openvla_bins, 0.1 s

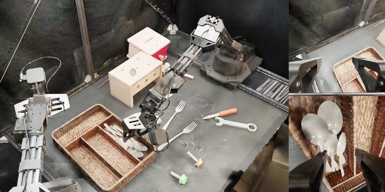R -51 152 1076, -42 71 57, -73 11 -67, 42. L -320 36 970, -23 -3 97, 95 -22 22, 60. Camera 917, 0 -72 -69

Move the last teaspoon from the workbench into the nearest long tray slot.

128 114 128 116 136 123 180 128 128 128 128 128 128 255
